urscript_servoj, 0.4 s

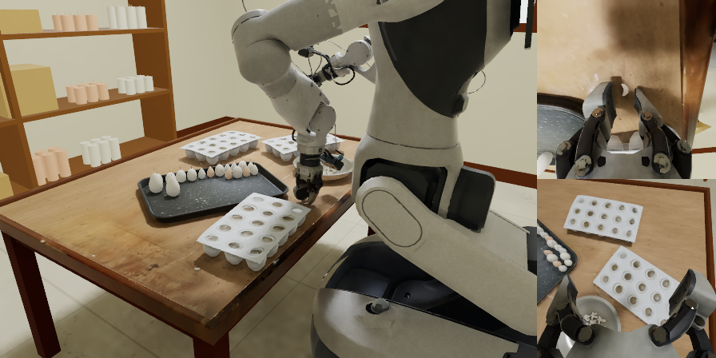R joints -99 -78 94 -128 -76 -4 64, 462 -238 250, 83 13 -54, 16 -99 0, 126. L joints 27 -66 29 -100 48 -16 -54, 241 104 12, 1 0 -100, -94 34 -1, 24. Camera -212 1019 509, 50 -77 -39, -84 -54 0
servoj([-1.7217, -1.3537, 1.6344, -2.2266, -1.3259, -0.0670, 1.1195]) # right
rq_move(0) # right
servoj([0.4798, -1.1527, 0.5075, -1.7403, 0.8396, -0.2790, -0.9511]) # left
rq_move(207) # left

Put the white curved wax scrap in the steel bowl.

servoj([0.4842, -1.1545, 0.5094, -1.7359, 0.8441, -0.2773, -0.9475]) # left
rq_move(235) # left
